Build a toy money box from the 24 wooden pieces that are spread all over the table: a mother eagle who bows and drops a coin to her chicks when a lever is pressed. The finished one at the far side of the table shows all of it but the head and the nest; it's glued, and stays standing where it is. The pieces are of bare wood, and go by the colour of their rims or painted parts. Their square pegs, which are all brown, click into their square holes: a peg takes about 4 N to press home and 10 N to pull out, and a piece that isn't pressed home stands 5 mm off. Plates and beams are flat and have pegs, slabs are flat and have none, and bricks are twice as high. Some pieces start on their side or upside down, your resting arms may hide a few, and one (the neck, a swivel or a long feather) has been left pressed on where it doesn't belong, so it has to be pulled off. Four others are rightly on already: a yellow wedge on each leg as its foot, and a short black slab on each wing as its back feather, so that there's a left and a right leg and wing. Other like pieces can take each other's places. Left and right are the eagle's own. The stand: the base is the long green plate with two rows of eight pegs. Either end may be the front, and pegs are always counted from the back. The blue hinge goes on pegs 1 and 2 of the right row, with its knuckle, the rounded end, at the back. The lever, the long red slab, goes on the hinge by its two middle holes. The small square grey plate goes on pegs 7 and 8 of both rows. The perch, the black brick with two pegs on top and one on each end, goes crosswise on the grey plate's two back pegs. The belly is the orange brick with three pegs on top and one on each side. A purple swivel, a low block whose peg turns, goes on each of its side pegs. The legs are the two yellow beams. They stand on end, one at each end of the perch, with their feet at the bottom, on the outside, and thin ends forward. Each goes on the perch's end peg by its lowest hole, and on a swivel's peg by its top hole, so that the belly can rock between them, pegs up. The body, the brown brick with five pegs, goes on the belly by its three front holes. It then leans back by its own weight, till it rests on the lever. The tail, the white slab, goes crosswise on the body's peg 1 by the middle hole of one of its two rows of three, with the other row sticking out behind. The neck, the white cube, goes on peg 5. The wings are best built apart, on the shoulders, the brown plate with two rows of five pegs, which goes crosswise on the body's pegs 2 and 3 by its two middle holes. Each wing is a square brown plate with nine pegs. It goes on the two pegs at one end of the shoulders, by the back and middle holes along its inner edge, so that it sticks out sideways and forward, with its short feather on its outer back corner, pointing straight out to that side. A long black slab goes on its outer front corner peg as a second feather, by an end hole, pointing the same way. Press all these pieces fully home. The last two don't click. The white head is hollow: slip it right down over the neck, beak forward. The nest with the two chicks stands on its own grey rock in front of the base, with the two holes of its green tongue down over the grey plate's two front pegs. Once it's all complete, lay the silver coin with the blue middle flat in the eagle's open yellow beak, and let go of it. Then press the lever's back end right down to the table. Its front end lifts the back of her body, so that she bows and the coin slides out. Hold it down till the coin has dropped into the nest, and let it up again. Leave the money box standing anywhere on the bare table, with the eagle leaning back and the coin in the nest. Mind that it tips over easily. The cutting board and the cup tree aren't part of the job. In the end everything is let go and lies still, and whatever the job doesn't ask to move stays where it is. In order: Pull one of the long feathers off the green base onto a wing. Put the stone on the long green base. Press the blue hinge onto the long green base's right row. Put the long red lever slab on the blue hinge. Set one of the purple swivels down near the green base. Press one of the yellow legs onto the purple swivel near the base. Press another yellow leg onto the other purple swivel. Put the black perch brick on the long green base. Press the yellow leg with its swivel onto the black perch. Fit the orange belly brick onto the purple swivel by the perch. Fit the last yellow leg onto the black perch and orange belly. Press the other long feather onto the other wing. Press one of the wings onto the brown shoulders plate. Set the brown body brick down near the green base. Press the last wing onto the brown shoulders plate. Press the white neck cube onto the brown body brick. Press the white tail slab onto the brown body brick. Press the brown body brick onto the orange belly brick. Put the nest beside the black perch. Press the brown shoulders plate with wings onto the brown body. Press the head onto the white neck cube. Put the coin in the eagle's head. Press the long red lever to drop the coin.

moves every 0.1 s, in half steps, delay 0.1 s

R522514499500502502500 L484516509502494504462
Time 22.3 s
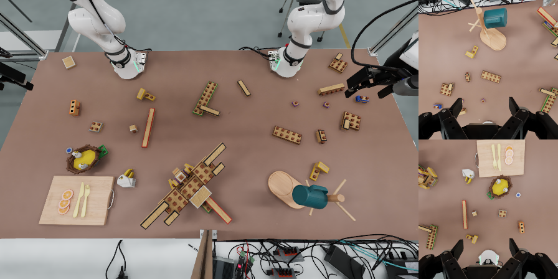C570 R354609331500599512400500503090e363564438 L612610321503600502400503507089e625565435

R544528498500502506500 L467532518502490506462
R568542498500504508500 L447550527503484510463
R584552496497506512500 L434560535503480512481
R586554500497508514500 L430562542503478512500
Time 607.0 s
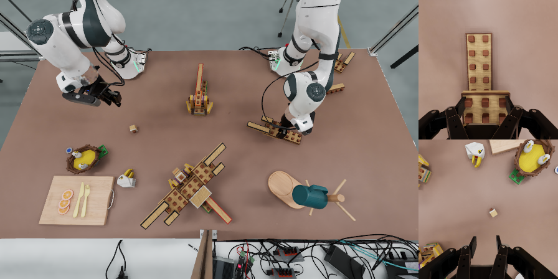C570 R393666353500600500402500521043e370563465 L596720341500600500463500407077e595574428

hold
L498498498
L498496498
L498496498
L498496498
L498496498
L498496498
L498498498
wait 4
L500504502
L500508504
L500514504
L500520504
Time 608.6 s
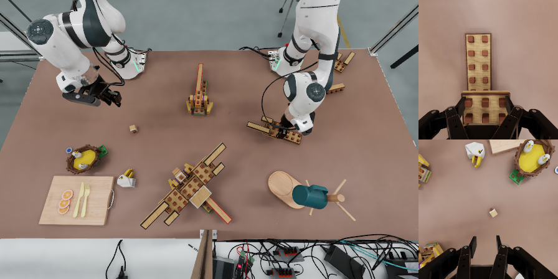C570 R393666353500600500402500521043e370563465 L596720341500600499463500407077e595574428

L500522504
L502524502
L506520498
L506514496
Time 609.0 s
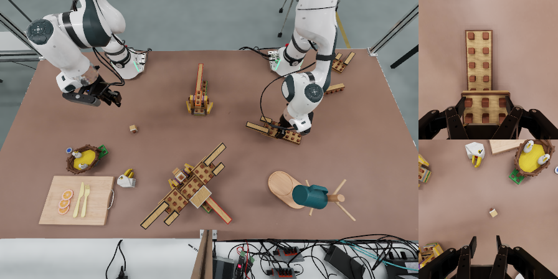C570 R393666353500600500402500521043e370563465 L595721342500600500463500407077e593575428

L508510496
L506506494
L504506494
L504506494
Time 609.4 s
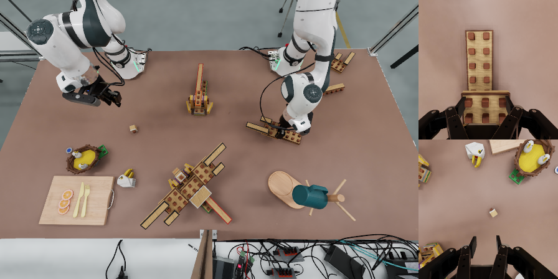C570 R393666353500600500402500521043e370563465 L595722342501600500463500407077e593576428

L502506496
L502504498
hold
hold
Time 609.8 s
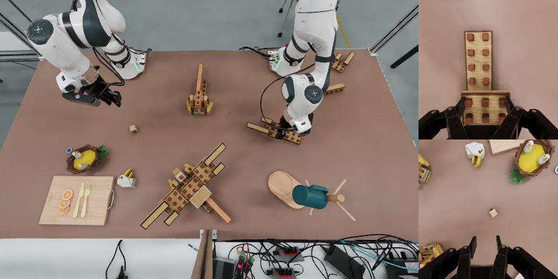C570 R393666353500600500402500521043e370563465 L596723341500600500463500407077e593576427

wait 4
L500502500
L498504500
L498506500
L500508500
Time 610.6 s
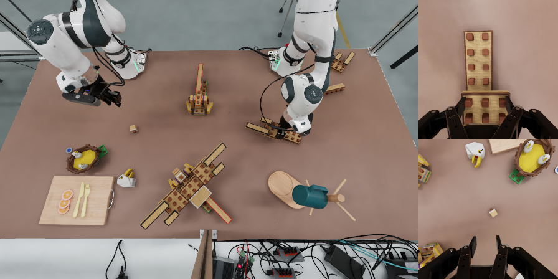C570 R393666353500600500402500521043e370563465 L596723341500600500463500407077e593576427

L502506500
L502504498
hold
hold
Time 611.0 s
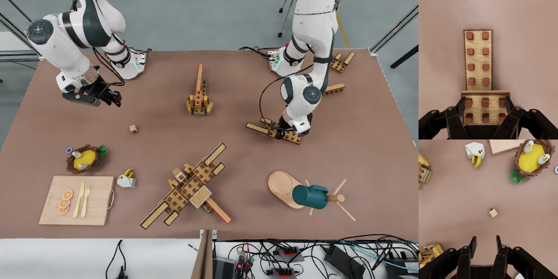C570 R393666353500600500402500521043e370563465 L595724342501600500463500407077e592577426

hold
L500500500
L500502500
L500504502
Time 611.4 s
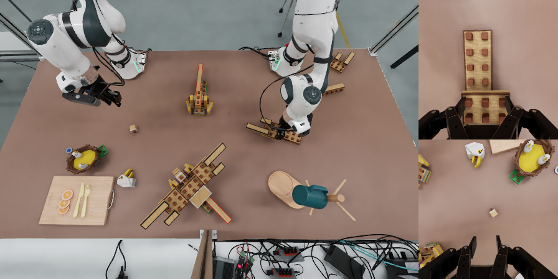C570 R393666353500600500402500521043e370563465 L596724341501600500463500407077e592577426

L500506502
L500508502
L502508502
L504510504
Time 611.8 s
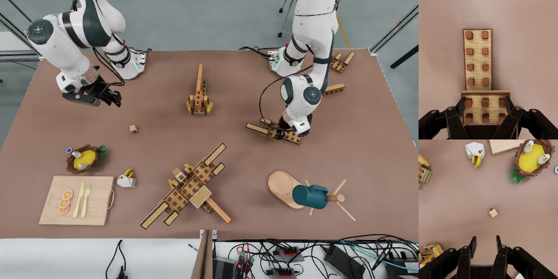C570 R393666353500600500402500521043e370563465 L595725341500600500463500407077e592577425

L504510506
L502508506
L502506504
L502504504
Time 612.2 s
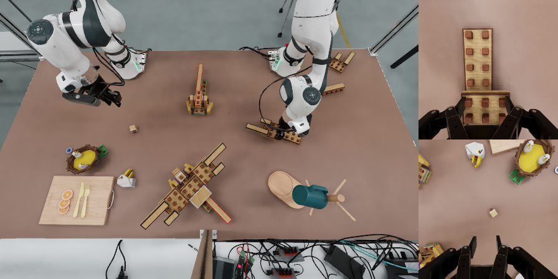C570 R393666353500600500402500521043e370563465 L596726342500600500463500407077e591577425

L502502504
L502502504
L502500504
L502500504
L502500504
L502500504
L502500504
L502500504
L502500504
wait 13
L498504500
L498506496
L498510500
L500516502500500498490
L502520506
L502524508502500496490
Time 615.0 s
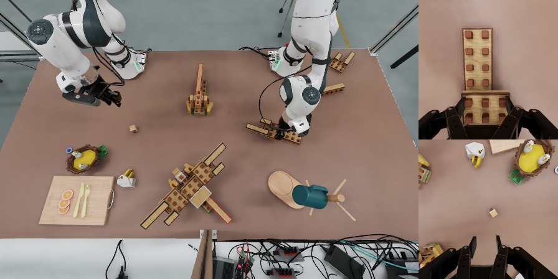C570 R393666353500600500402500521043e370563465 L596726342501600499463500407077e591578425

L503526512
L503530514504500496490
L503530514504500496490
L503528514504500496490
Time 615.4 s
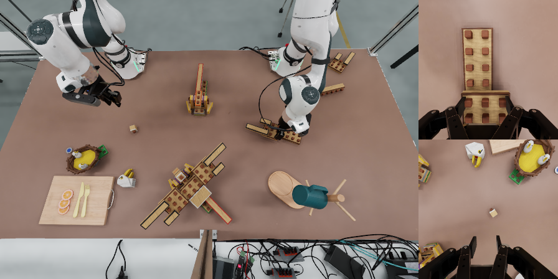C570 R393666353500600500402500521043e370563465 L596727342501600498462499407077e591578425

L503528514506498496490
L505528514506498496490
L505528514506498496490
L505528514506498496490
L503528514506498496490
L505528514506498496490
L507530518504500496490
L509534522504500494490
L509532524504500494490
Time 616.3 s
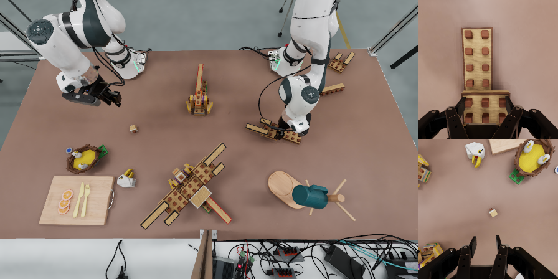C570 R393666353500600500402500521043e370563465 L596727342501600498462498407077e591578425

L509532522504500494490
L509530520506498494490
L507528520506498496490
L507528520506498496490
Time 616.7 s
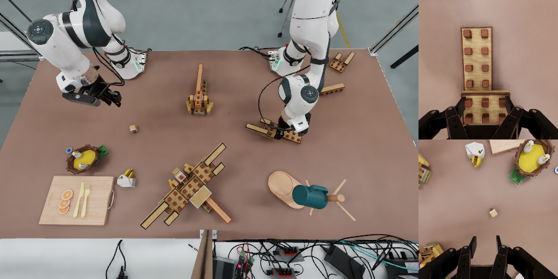C570 R393666353500600500402500521043e370563465 L596727342501600497462498408077e591578425

L507528520506498496490
L507528520506500496490
L507528520506500496490
L507528520506500496490
L505520514504500496490
L504510508502500498490
L502504504
L500498500500500500490
L500498500500500500514
L500498500500500500512
L500498500500500500512
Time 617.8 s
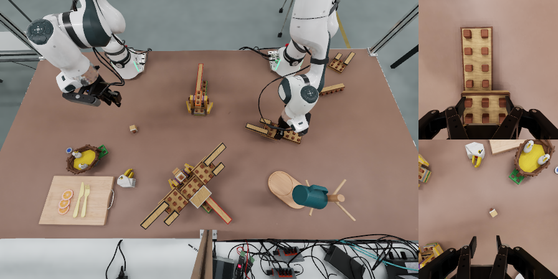C570 R393666353500600500402500521043e370563465 L596727342501600497462498408077e591578425

L500496498500500500508
L496494494
L494494492
L494494492
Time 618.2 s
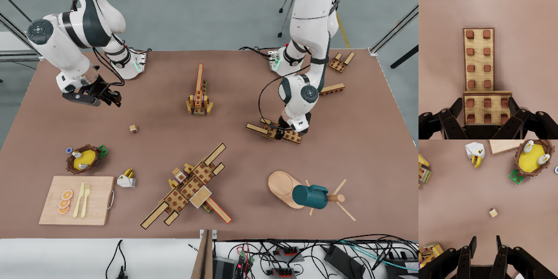C570 R393666353500600500402500521043e370563465 L597728343502600498462498407089e591578425

L494496494
L496496494
L496496494
L498498494
L498494496
L500490498
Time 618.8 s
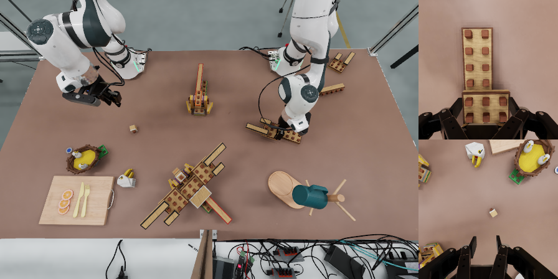C570 R393666353500600500402500521043e370563465 L596727343501600497462498408089e591577426

L500480500
L500470502
L498456506
L497448512
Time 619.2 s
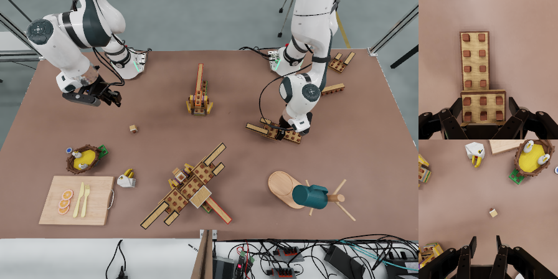C570 R393666353500600500402500521043e370563465 L596724341501600496461496408089e592576427

L497440516
L497438520
L497456524
L495478524504496502500
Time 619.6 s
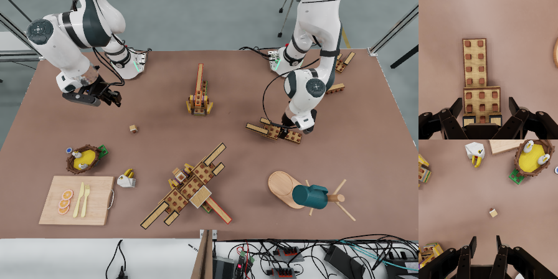C570 R393666353500600500402500521043e370563465 L596715340502600495461497408089e596573431

L497496524
L501504520
L503504514
L501502510
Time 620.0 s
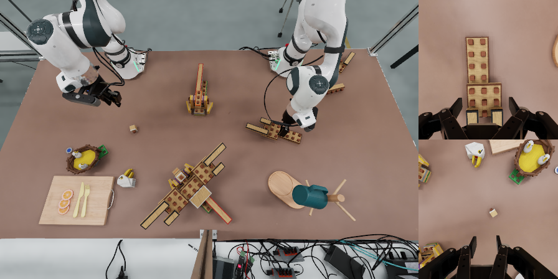C570 R393666353500600500402500521043e370563465 L595713341500600496461497408089e600570433

L500500508
L500500504
hold
hold
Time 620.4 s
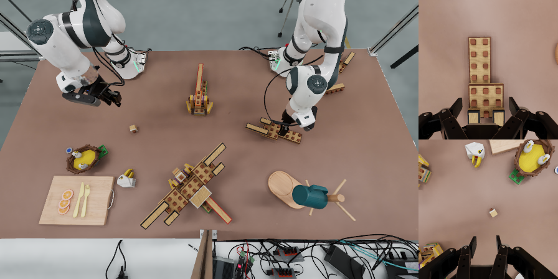C570 R393666353500600500402500521043e370563465 L596713342502600497462498408089e600570434

hold
hold
hold
hold
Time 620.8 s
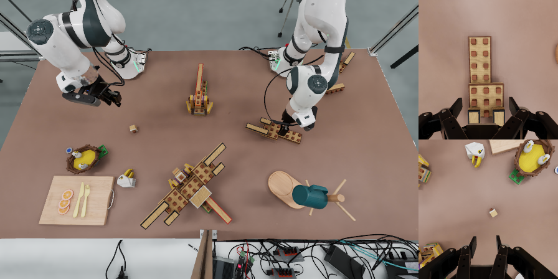C570 R393666353500600500402500521043e370563465 L596713343501600497462498407089e600570434

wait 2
L520484497502498500481
L540470492504496502481
L563462489506494504482
L573460486506492506500
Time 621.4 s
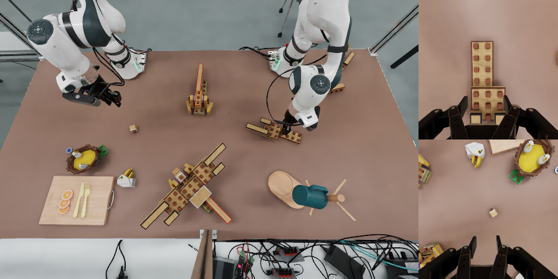C570 R393666353500600500402500521043e370563465 L600712342503600498463499407071e602570434

L577462482508492506500
L579466482508492508500
L581468478506494506500
L587470474506494506500
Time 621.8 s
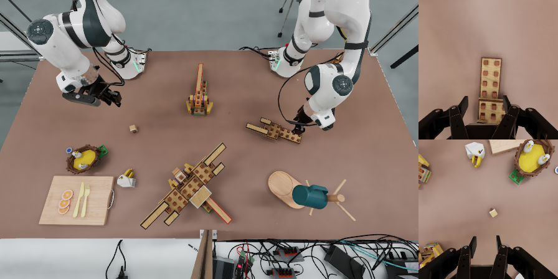C570 R393666353500600500402500521043e370563465 L613708342500600503470503405070e609568433

L567474475504498504500
L567474477504498506500
L571474478504498506500
L581472478504496506500
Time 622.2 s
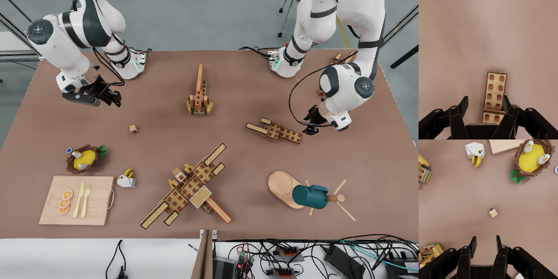C570 R393666353500600500402500521043e370563465 L625706342498600507474506404070e613567431

L567474479502498506500e517502485
L569474482502496506500e517502485
L571476484502496508500
L579476486502494508500
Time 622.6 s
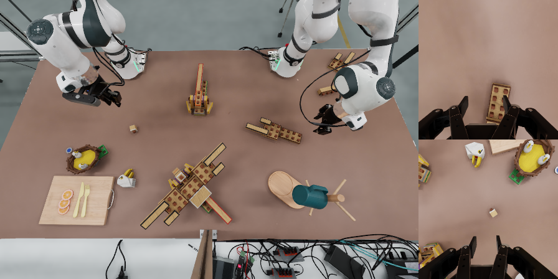C570 R393666353500600500402500521043e370563465 L637703342495599509478508403070e616567430

L563478483502496508500
L565478487500496508500
L565480489500496508500
L572480494499494510500
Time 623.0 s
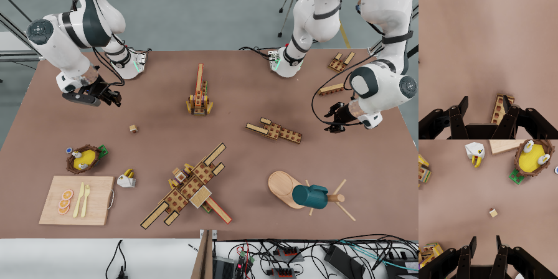C570 R393666353500600500402500521043e370563465 L650701344492599511483510402070e620567428

L559484491498494508500
L562486495498494508500
L564486499498492508500
L570486504497492510500
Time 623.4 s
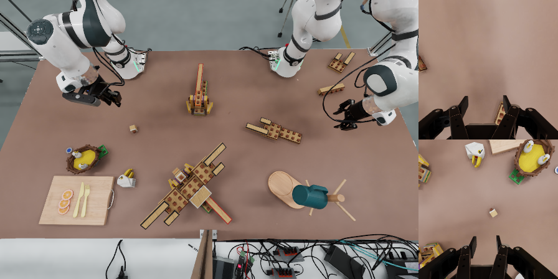C570 R393666353500600500402500521043e370563465 L661700347488599512487510401070e623567428

L560488499498494508500
L562490505496494508500
L564492511496492506500e513504487
L569492520496490508500
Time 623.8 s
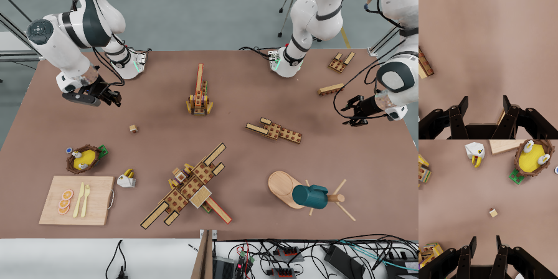C570 R393666353500600500402500521043e370563465 L672699351483598511493510401070e626567427

L555492513496494506500
L553494521494494508500
L551494525492492508500
L554494535492492508500
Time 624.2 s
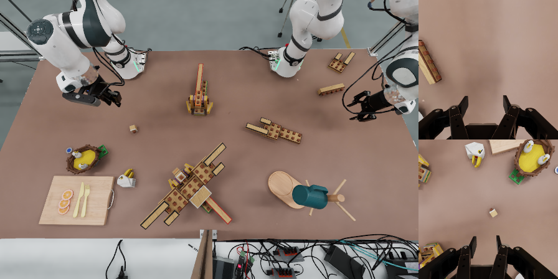C570 R393666353500600500402500521043e370563465 L682699357481598510498510401070e629567427

L542496530492494508500
L540500540490494507500
L538502546490492507500
L543504556490492507500
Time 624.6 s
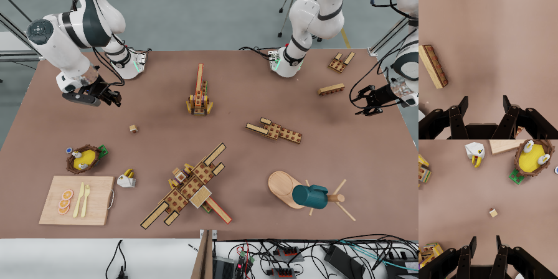C570 R393666353500600500402500521043e370563465 L690699365478597508504509401070e633567430

L534502540490496505500
L532506542488496503500e518492533
L530508544488496499500e493496512
L535510554488494497500
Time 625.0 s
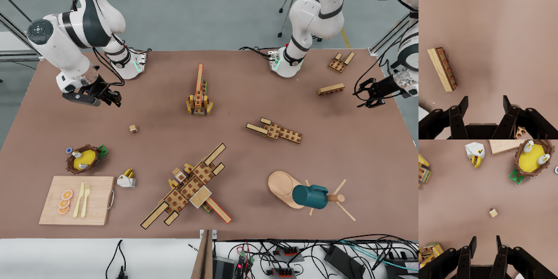C570 R393666353500600500402500521043e370563465 L695700377473596505510508401070e638566435

L532506538490496495500
L536506540490494493500
L540504544491494489500
L543504556491492489500e452504467
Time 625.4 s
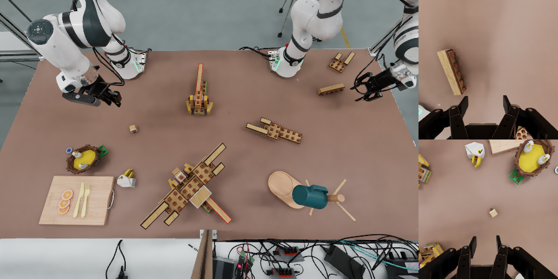C570 R393666353500600500402500521043e370563465 L697703387469595502513506401070e639565438

L542500546493494486500
L545500554495494484500
L547502563497494482500
L548506575497494484500
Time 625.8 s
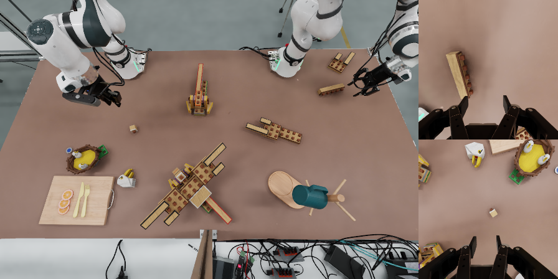C570 R393666353500600500402500521043e370563465 L699706395467594497518503402070e638565438

L545502560497496484500
L543506558497494484500
L541508552497494484500
L539510550497494484500
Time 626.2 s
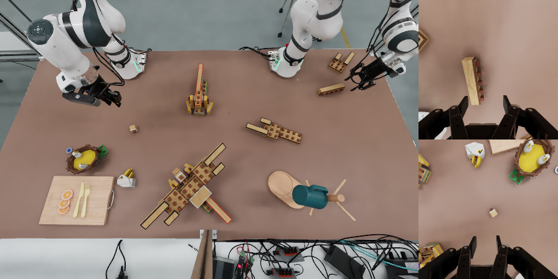C570 R393666353500600500402500521043e370563465 L700709408468595496521503402070e638565438

L538508546497496484500
L538502534495498486500
L537502522495498486500
L537504512495498486500e493502486
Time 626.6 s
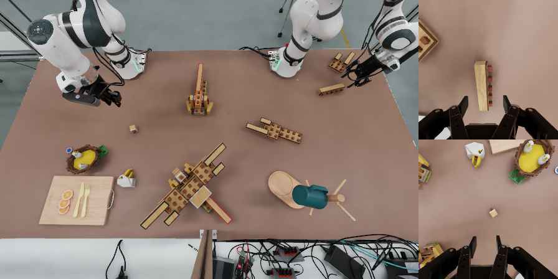C570 R393666353500600500402500521043e370563465 L700713415469595495524503403070e638565439

L536504504495500486500
L536506500495500486500
L534506498495500488500
L534506496495500488500
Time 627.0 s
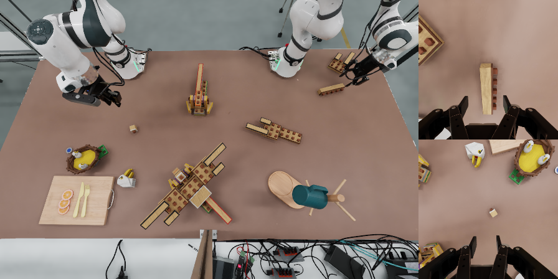C570 R393666353500600500402500521043e370563465 L700715418470595496525503403070e639565439

L534508496495500488500
L534504496495500488500
L536500494495500490500
L536496494497502490500
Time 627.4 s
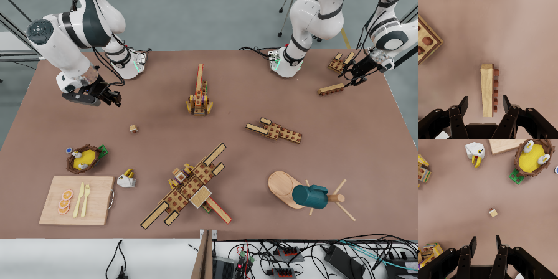C570 R393666353500600500402500521043e370563465 L700717419471595495526502403070e641565440

L538492494497502490500
L538492492497502488500
L540490494497502488500
L534490494499502490500
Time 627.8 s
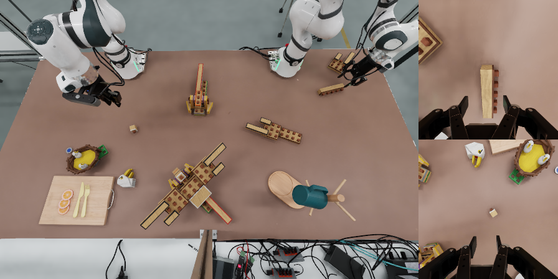C570 R393666353500600500402500521043e370563465 L701717419472596494526502403070e641565441

L524490493498502494500
L516492495
L510494497
L504496500
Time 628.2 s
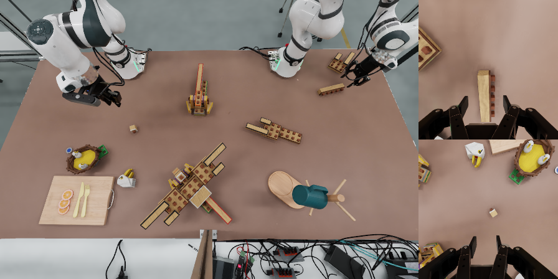C570 R393666353500600500402500521043e370563465 L704716418475597493525500403070e642565441

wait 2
L496500502
L496500502
L496500502
L496500502
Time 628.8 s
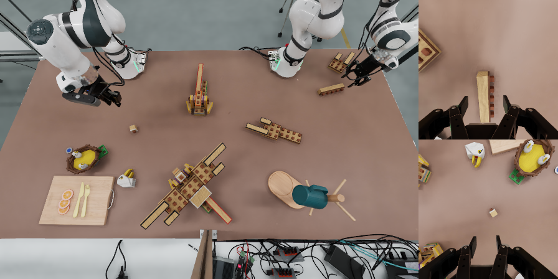C570 R393666353500600500402500521043e370563465 L705716418475597493525499403070e642565441

L496500502
L496500502
L496500504
L498500504
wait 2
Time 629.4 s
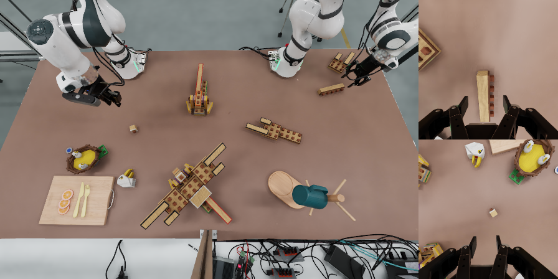C570 R393666353500600500402500521043e370563465 L705716418475597493525499403070e642565440

hold
hold
hold
hold
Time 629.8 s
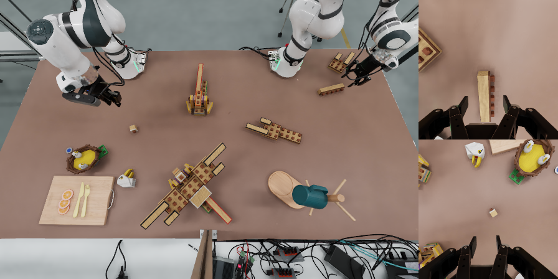C570 R393666353500600500402500521043e370563465 L705716418475597493525500403070e641565440

hold
L492526498
L486546495
L488548493
L487554477492494502500
L490552465484492503500
